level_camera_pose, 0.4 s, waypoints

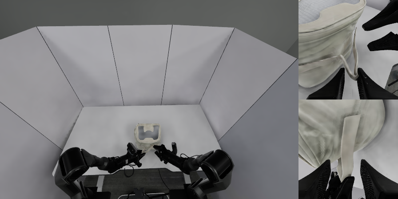R 56 803 316, -70 43 57, 20 89 -41, 44. L -34 818 299, 74 48 48, 61 -16 -78, 19. Camera 904, 1 71 70, 100 -1 0
R514701329430543557520589459044 L492704325574548548561484422019

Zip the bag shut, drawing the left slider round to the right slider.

R514702329430544556520588456044 L492704325574548548561484422006
